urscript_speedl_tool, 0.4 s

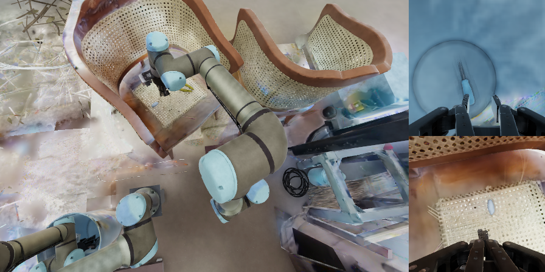R -165 762 431, -13 99 -6, -50 -1 86, 1. L -582 1171 -343, 22 97 14, 98 -22 -2, 38. Camera 1313, 7 96 26, 100 -7 0

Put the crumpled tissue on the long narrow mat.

speedl(in_tool([0.058, 0.061, 0.071, 0.05, 0.00, -0.20]), a=5) # right
rq_move(137) # right
speedl(in_tool([0.000, 0.000, 0.000, 0.00, 0.00, 0.00]), a=5) # left
rq_move(147) # left
